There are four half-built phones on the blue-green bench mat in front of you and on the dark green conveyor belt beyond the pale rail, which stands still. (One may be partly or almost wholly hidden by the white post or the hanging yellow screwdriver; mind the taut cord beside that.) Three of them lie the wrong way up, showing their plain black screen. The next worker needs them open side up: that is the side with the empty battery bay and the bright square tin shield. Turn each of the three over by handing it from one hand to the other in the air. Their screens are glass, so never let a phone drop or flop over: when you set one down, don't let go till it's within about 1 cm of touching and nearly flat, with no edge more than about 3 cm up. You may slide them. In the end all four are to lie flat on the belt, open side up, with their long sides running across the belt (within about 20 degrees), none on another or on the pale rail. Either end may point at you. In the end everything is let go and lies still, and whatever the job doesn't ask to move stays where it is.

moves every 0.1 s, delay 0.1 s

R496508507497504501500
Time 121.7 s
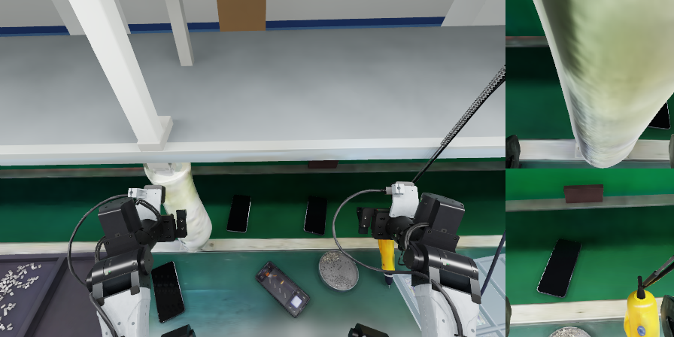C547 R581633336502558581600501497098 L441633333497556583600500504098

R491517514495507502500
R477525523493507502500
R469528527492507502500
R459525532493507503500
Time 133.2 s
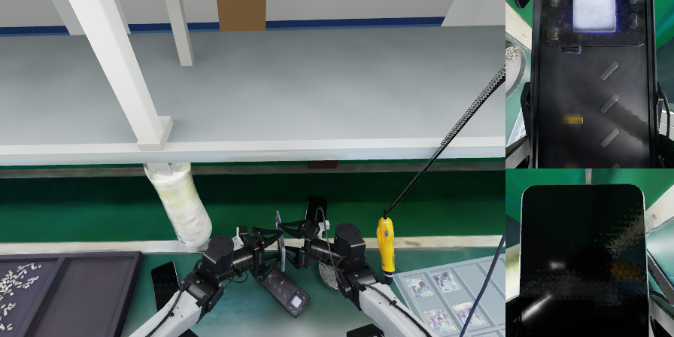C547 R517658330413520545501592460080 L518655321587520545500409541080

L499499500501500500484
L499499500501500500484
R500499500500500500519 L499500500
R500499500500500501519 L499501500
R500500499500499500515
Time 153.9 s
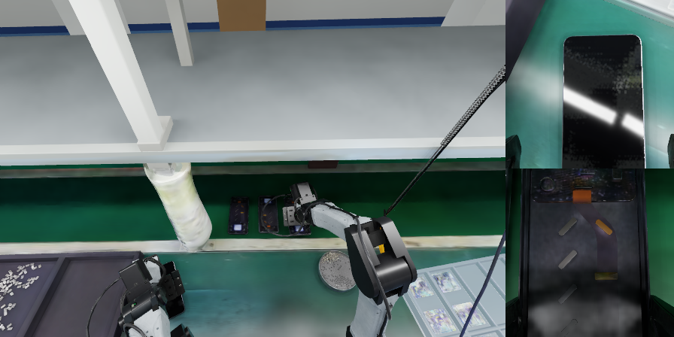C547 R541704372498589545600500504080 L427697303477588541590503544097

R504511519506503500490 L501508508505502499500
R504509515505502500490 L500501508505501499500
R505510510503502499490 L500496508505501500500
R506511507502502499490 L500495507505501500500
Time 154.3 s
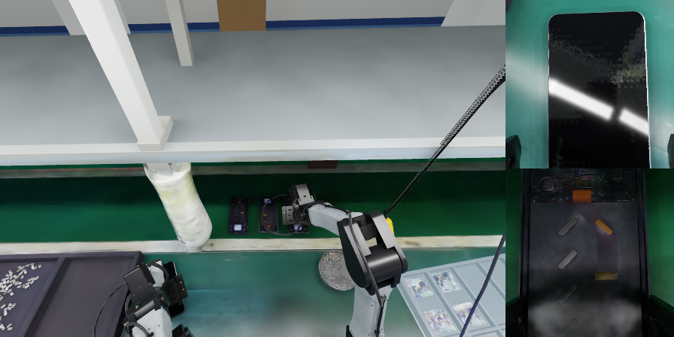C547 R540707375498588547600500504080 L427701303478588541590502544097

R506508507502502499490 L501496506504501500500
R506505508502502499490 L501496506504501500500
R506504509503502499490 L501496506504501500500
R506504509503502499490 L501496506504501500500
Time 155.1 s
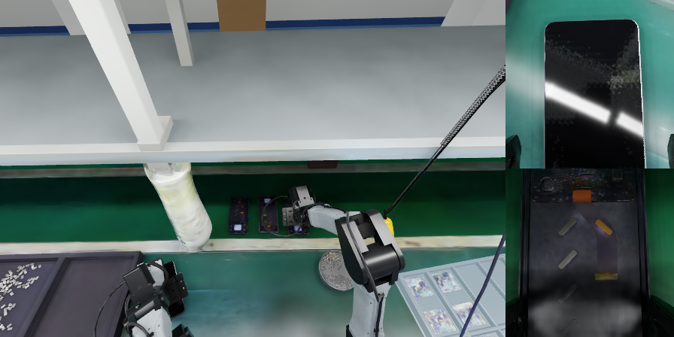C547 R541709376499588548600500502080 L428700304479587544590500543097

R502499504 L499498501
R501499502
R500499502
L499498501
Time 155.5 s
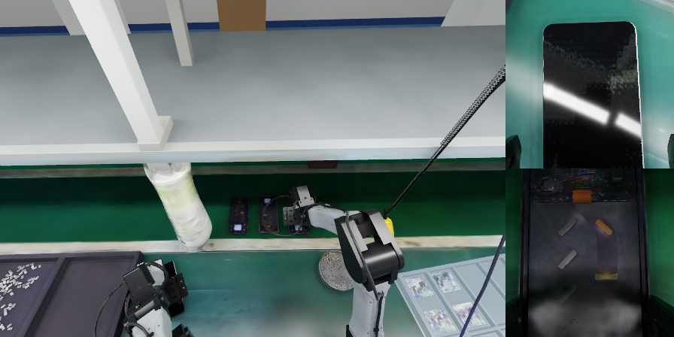C547 R542709376500587549600499502080 L428700305480587544591500543097

L499498501
L499498501
L499498501
L499498501
L499498501
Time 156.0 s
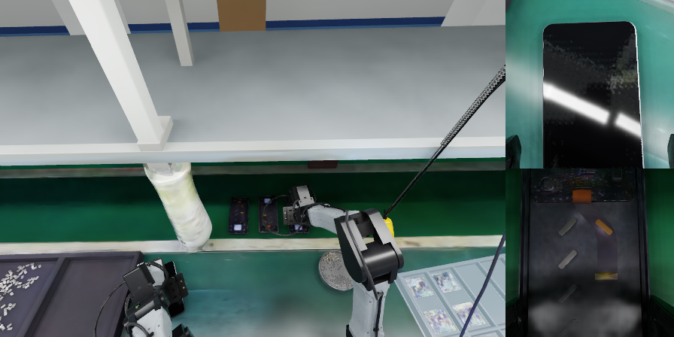C547 R542709377500587549600499502080 L428700305480587544591500543097

R500500499500500500519 L493501509502498503500
R501501499500501500519 L488504518504497504500
R502501498499501500515 L487510520504496504500
R501500497 L489516518502497503500
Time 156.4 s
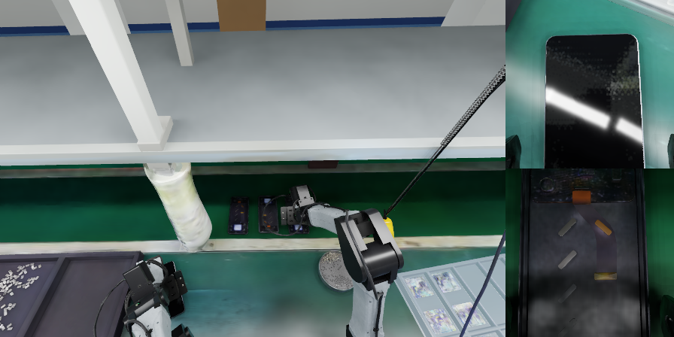C547 R542709377500587549600499501097 L426701308478586546590500544097

R500488498 L492519513501498502500
R499476498500500500500 L495521509
R496466494499500502500 L499521502499499500500
R493459489499499504500 L503522495497499499500
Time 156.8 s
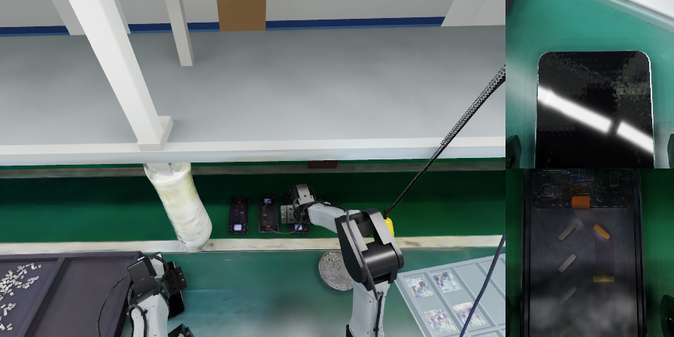C547 R542707377501588548600499501097 L424707312478586545590500544097

R489455476495501517500 L502507495498499500466
R486456464492503529500 L502493496499499500466
R486455455489505540500 L503493495498499500482
R486456449488507546500 L501495496498499500485
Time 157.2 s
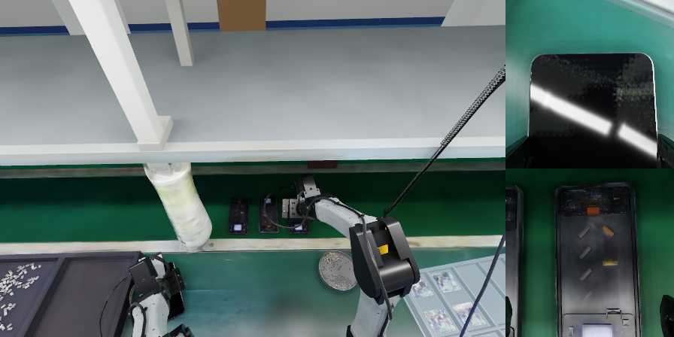C547 R541694374489587547599513498097 L424707312478586545589500545080

R485459442486507549500 L502495495497500499485
R482460439486506551500 L504494492496500498485
R482461437486505551500 L507484491496499497490
R483461438487505552500 L508475490496498496490
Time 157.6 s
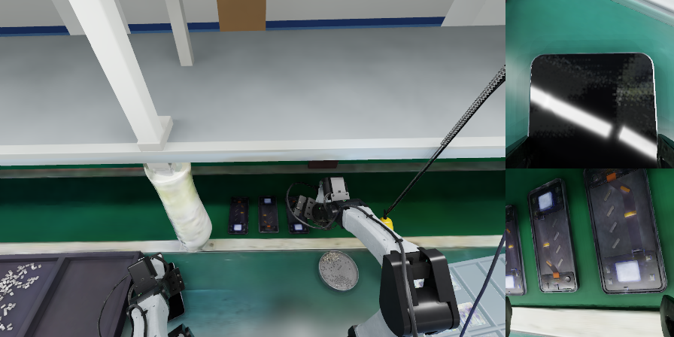C547 R542679359454577543580558482097 L425704310479588543589499545080

R483461439487504552500 L523467490497497489490
R484461440488504552500 L537464488499495482490
R485462443488503551500 L556467489500494473490
R486463445488502550500 L567471489500493467490
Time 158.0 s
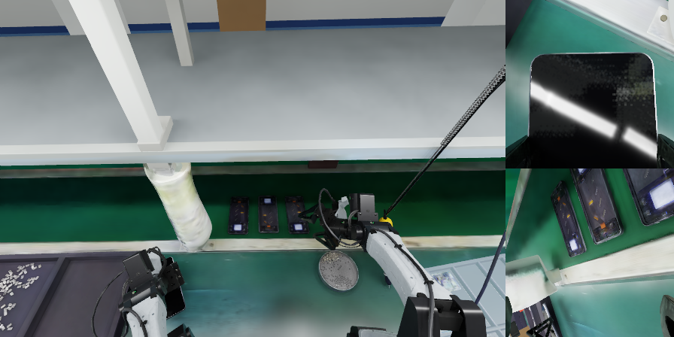C547 R542670342428554543543584466097 L431690311485587547588490547080

R487468450487501548500 L576477495499492461490
R488472453486500545500 L579479500499491457490
R488480461486500537500 L582480510499492454490
R488486468487500529500 L583478519500492453490
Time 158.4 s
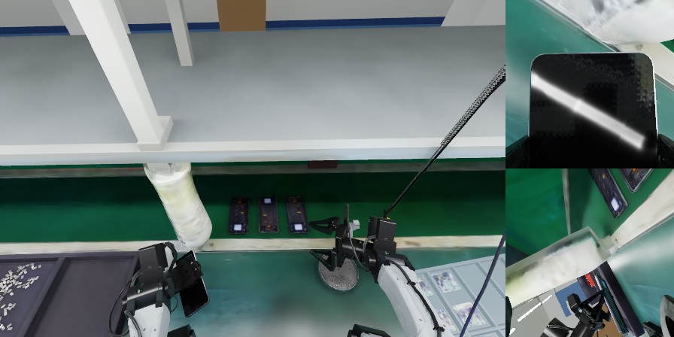C547 R541664330415528545503587451097 L454682312515585550577458548080

R482494480491499516500 L585476525500493452490
R478502490494499506500 L586474530500493451490
R476505492497497501500 L585471532500494451490
R477508490498496499500 L584471531498496451490
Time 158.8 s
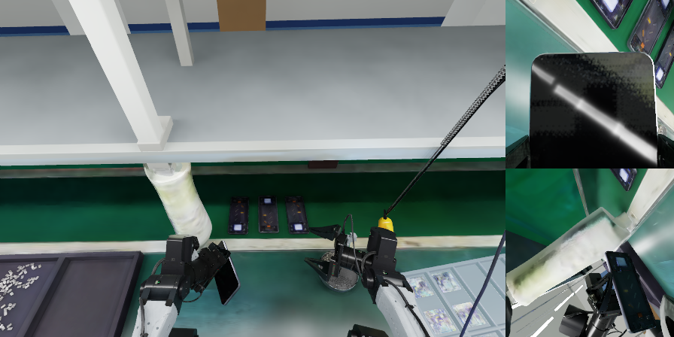C547 R536664326413523543494583444097 L481676319550571550552430548080

R486506491 L580469528497498453490
R491504491500497500500 L576466526498499455490
R495502492 L569467521498500458490
R495502492501497501500 L562466517499501461490
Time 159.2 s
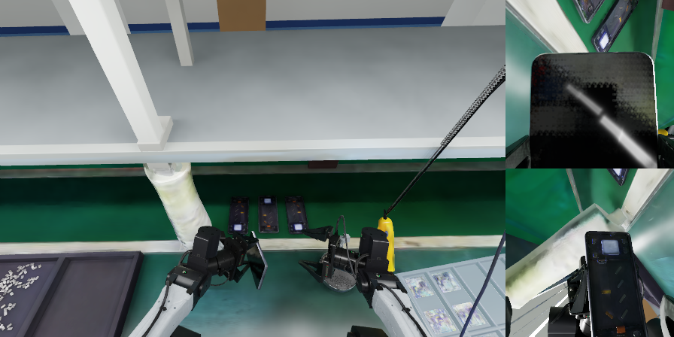C547 R533665325413524542495582443097 L501674325571553546525420555080

R495502492501497501500 L549480511497502470490
R495502492501497501500 L539493505496503478490
R495502492501497501500 L523495501498502486490
R495502492501497501500 L513493499501501491490
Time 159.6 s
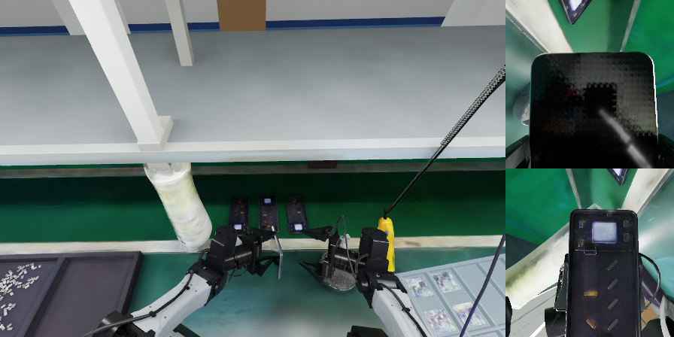C547 R533665325413524542495582442097 L516673329583537542505421561080

R495502493501497501500 L506489499503501493490
R497501495 L504492498503501495490
R498499497 L503496497502501497490
R498498497 L502499496
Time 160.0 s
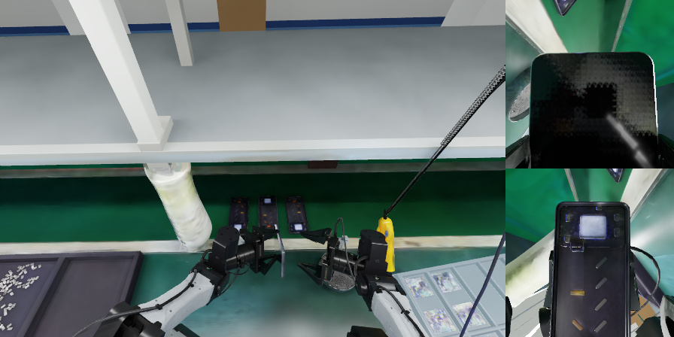C547 R533665324412524541496582443097 L518671329584532543500420560080

R499499498 L502500496
L502500497
L501499499
hold
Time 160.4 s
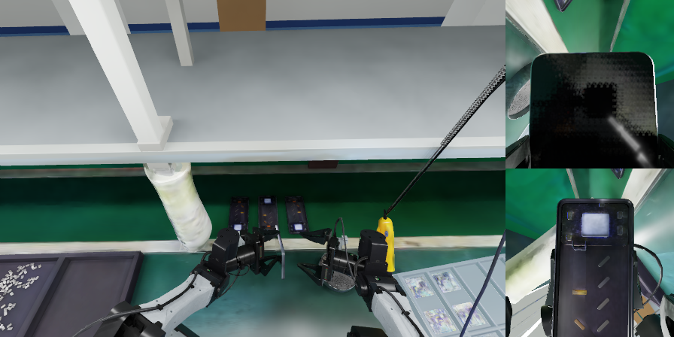C547 R532665323411523540496582443097 L518671329585531542500420559080

hold
hold
hold
R496502504499502498500
R492503508498505496500
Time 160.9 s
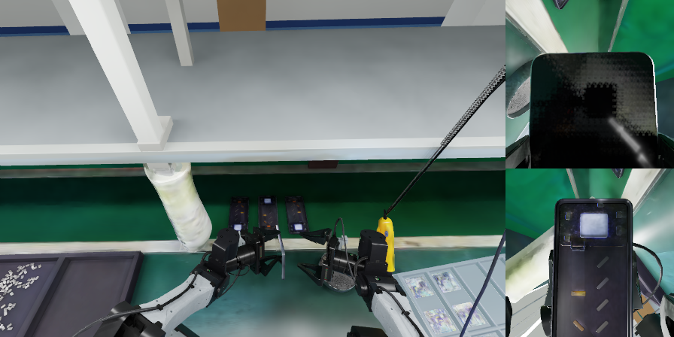C547 R532665323411523540496582443097 L518670328586530542500419559080

R483504509497505495500
R479503510497506495500
R478501508498506496500
R480500507498506497500
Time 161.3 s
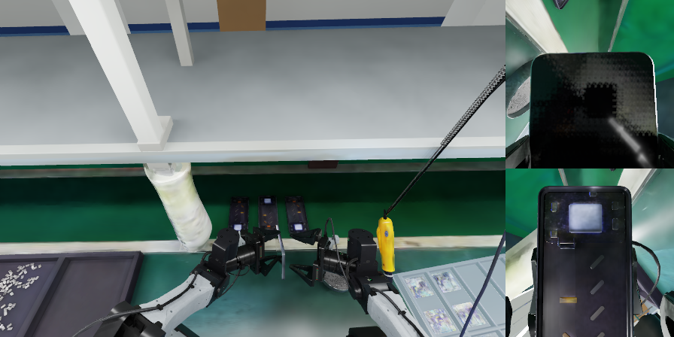C547 R525666322411527537501581442097 L518670328586530542500419559080

R486499506499506498500
R489498506500505498500
R495498506500505499500
R497498505500504499500
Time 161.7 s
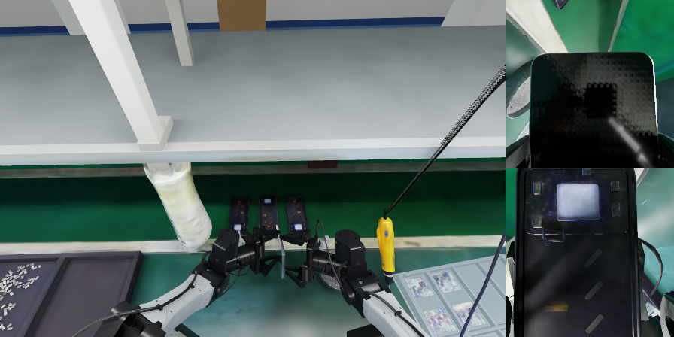C547 R518666321411529536503580440097 L518670328586530542500419559080

R500498506500504499500
R501498505501503499500
R502498506501503500466
R502498505501503500466
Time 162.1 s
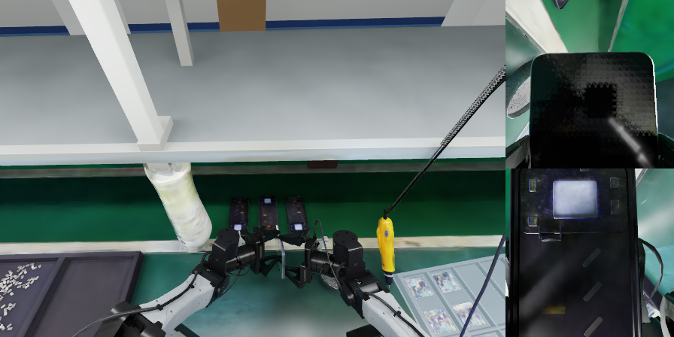C547 R517666321412530536503580440090 L518671328586531542500419559080

R502499504500503500482
R502500504500503499485
R502500504500502499485
R502500503500502500485
R501499503
R501499503
R501500503
R501500503
R501500503
R501499503
R501499502
R501499502
R501499502
R501499502
R501499502 L501499499500501500519
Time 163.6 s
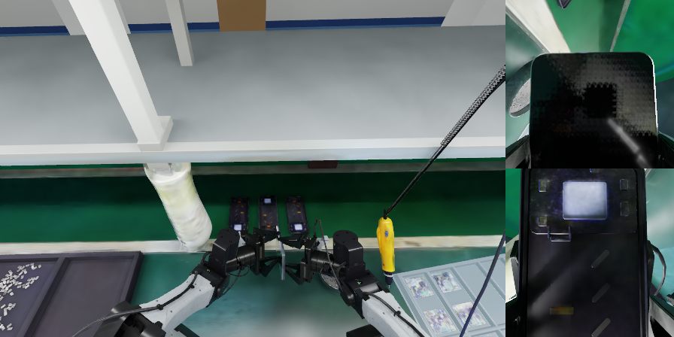C547 R517666322412529537502581441080 L518671328586531541500420560080

L501500499500501500519
L501501498499501500515
R498497496502497500490 L501503497
R497497495502496501490 L494503495498501501500
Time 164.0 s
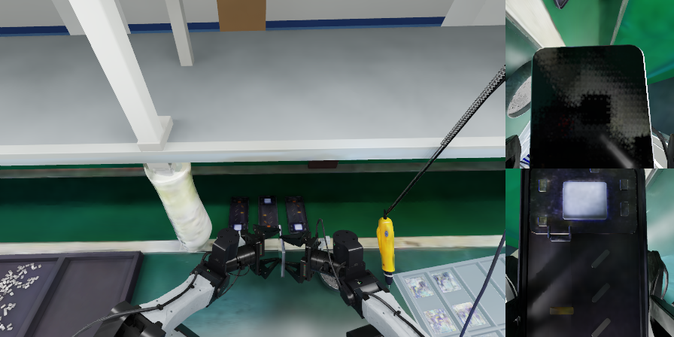C547 R519667324414531541500579439080 L518670328586530542500419559097

R497497495502496501490 L486502493499501502500
R497500494502495499490 L478501484497503503500
R498503493503495497490 L472503476495504503500
R508511504506495487490 L467507468493506503500
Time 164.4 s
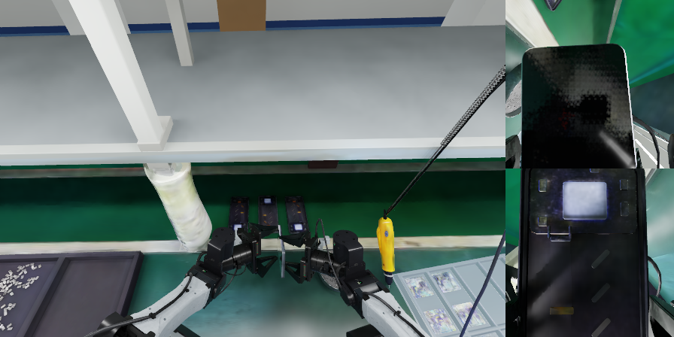C547 R518666323413531540502581441080 L513665328585528544498417555097

R519519514508495477490 L464512463490507503500
R529523525511493468490 L466508467491505503500
R536524531515491462490 L470502472493504501500
R543527535515488457490 L483506480494503501500
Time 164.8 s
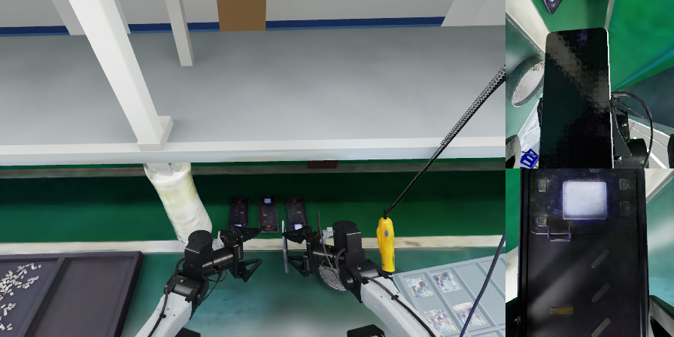C547 R525671331421547540523583449080 L502661322585527545498416554097

R549530537515486454490 L492509488494503500500
R556532542513485452490 L500512490493504500500
R560533544512484451490 L501512492493503500500
R562533546511483451490 L501511492494502500500
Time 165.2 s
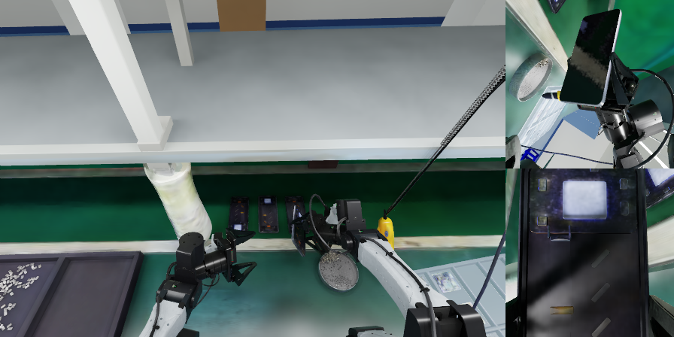C547 R538677346440567543557574464080 L500661321585528544499416555097

R563531547510483451490 L500510492494502500500
R562530548509483452490 L500510492494502500500
R562528550509484452490 L501510492494502500500
R556529547508485455490 L501510492495502500500
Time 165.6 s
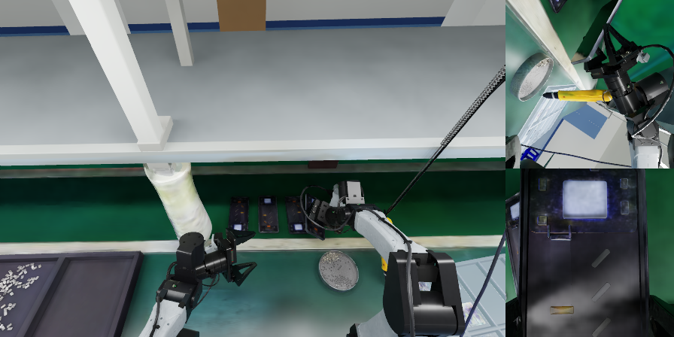C547 R557688365471584546591539485080 L500662321585528544499417556097

R552530544507486457490 L500509493495502500500
R542531537505488465490 L500508494496501500500
R534533531504491472490 L500506496
R522530519502495483490 L500503498
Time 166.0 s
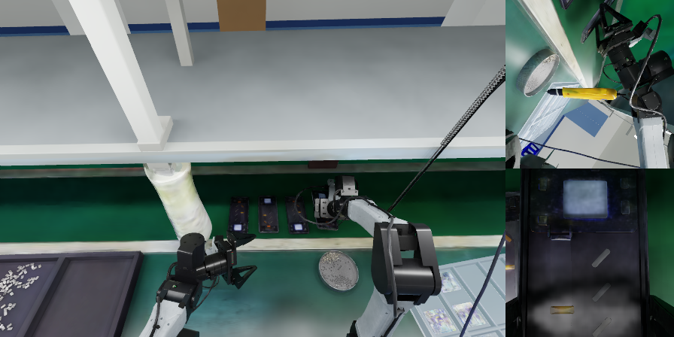C547 R568698376493587548600509498080 L500664319586530542500419559097

R512527509501498492490
R507520503500500496490
R505518498
R505519494496501498490
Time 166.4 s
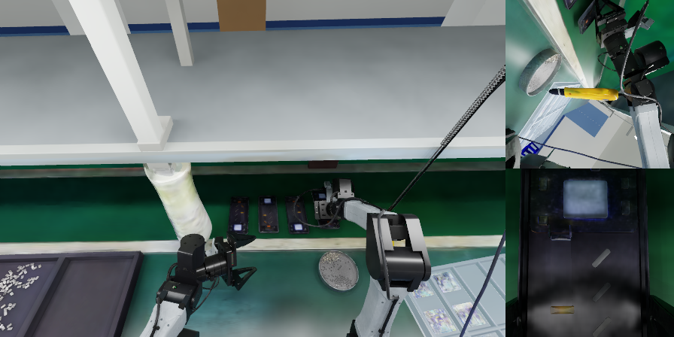C547 R571704380498586551600501503080 L500664319586530541500420559097

R504519492495502499490
R504516492495502499490
R504513492496502499490
R504511492496502499490
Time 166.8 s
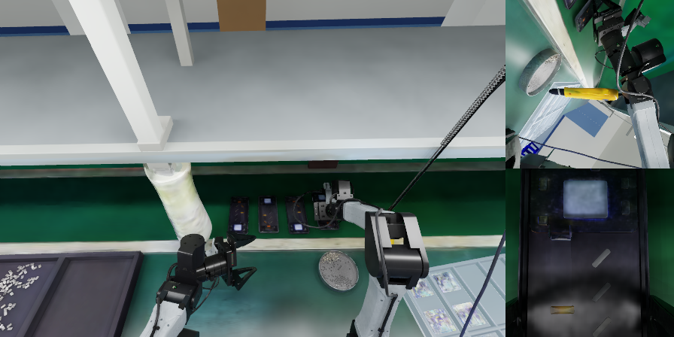C547 R571707380498586550600501503080 L500664319586530541500420559097

R504511492496502499490
R504511492496502499490
R504511492496502499490
R504510493496501499490
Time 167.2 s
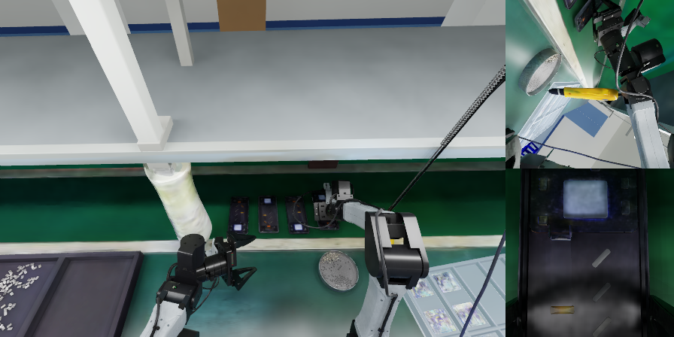C547 R571707379499587550600500502080 L500664319586530541499420560097

R503508495497501499490
R502504496
R500502497
R500501498
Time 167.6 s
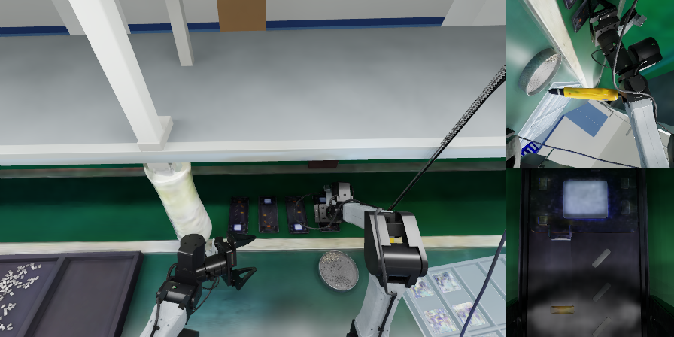C547 R572709379500588548600499501080 L500664319586530541499420560097

R499501498
hold
hold
hold
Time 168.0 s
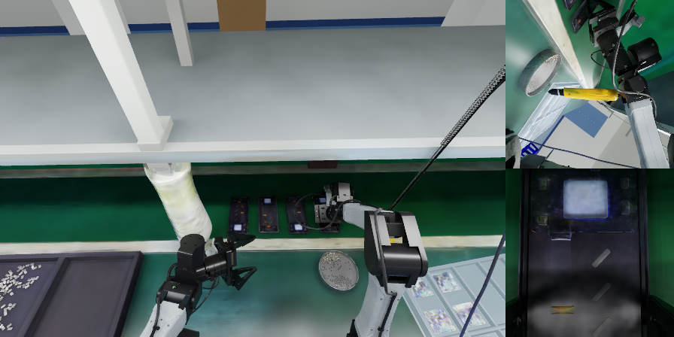C547 R572709378500588548600499501080 L500664319586530542499420559097

hold
R499501499499500500519
R499502499499500500519
R499501498499500500515
R500501497
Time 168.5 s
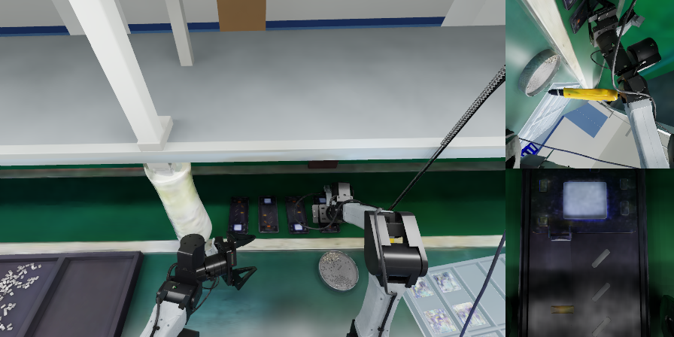C547 R572709378500588548600499501097 L500664319586530542499420559097

R500488498
R500476499
R499466496
R499455495
R500448491502500500500
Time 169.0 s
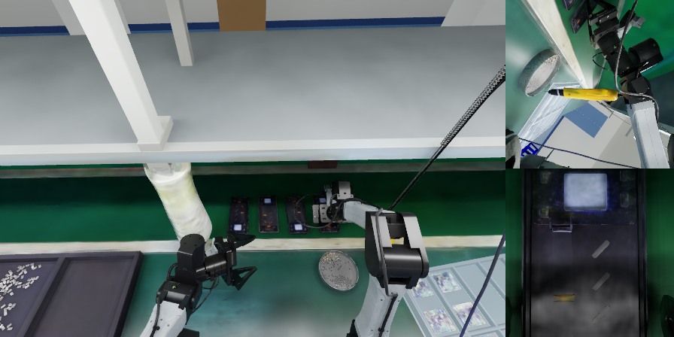C547 R572706376500590544600499501097 L500664319586530542499420559097

R500447487
R499452481501500500500
R499457477
R500463480
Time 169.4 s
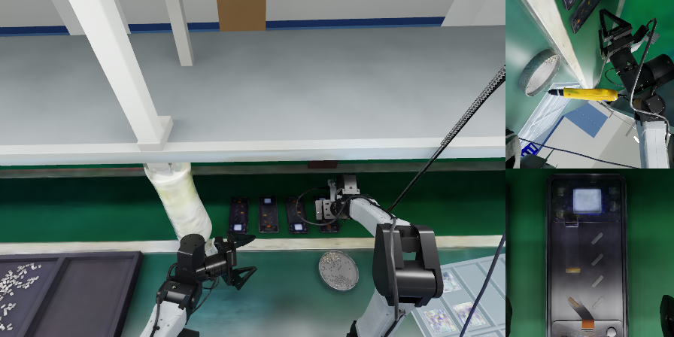C547 R572694373500589546600499501097 L500664319586530542499420559097

R500468484502500500500
R501479489
R501486494
R501491496
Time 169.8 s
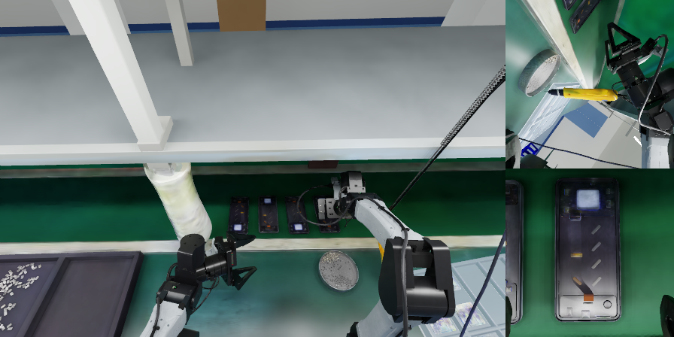C547 R572686369500588547600499501097 L500664319586530542499420559097

R501493497
R501492498
R501492498
R500492498
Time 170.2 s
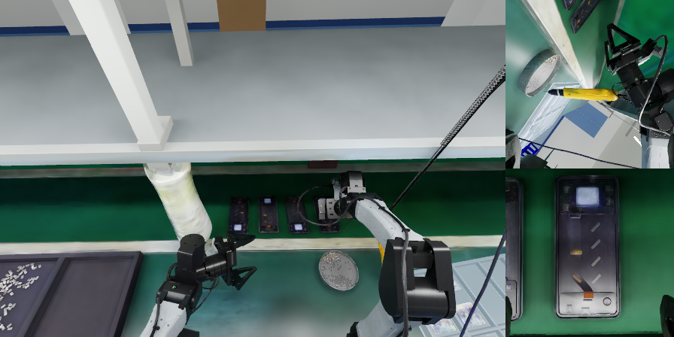C547 R572686368500589546600499501097 L500664319586530542499420559097

R500493499
R500497499
hold
hold
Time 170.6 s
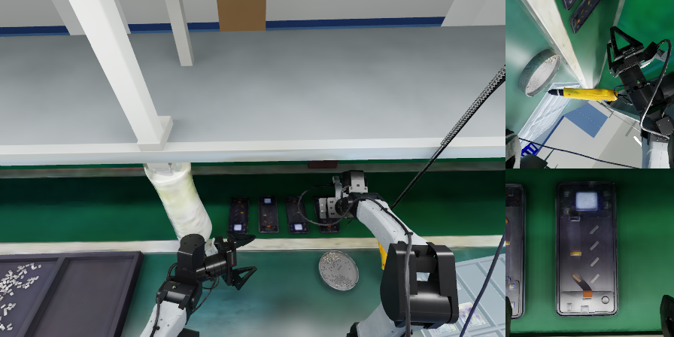C547 R572684368500588548600499501097 L500664319586530542499420559097

hold
hold
hold
hold
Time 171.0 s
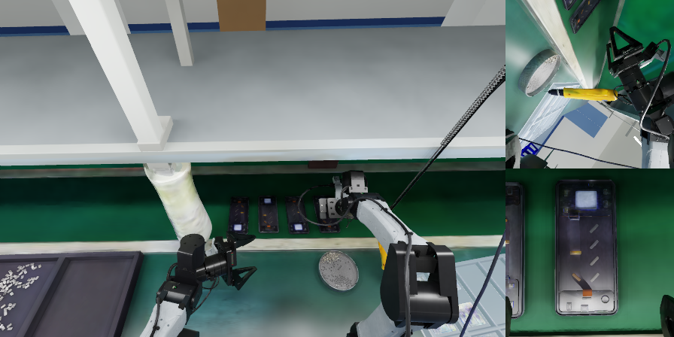C547 R572684368500588548600499501097 L500664319586530542499420559097

hold
hold
hold
hold
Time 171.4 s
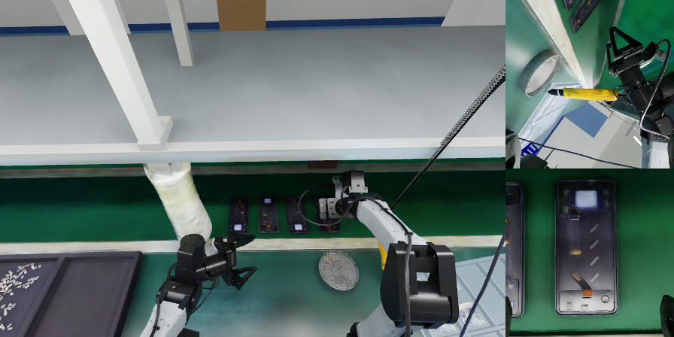C547 R572684368500588548600499501097 L500664319586530542499420559097

hold
hold
hold
hold
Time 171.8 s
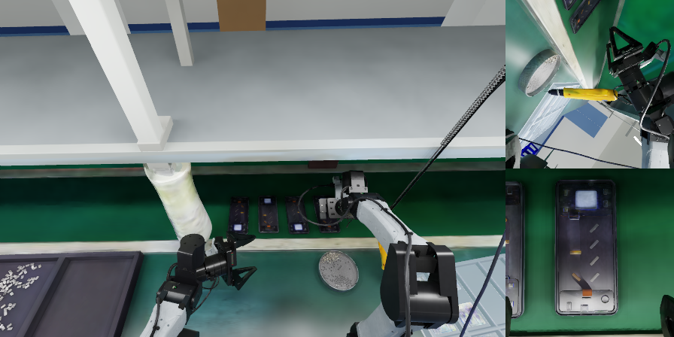C547 R572684368500588547600499501097 L500664319586530542499420559097

done
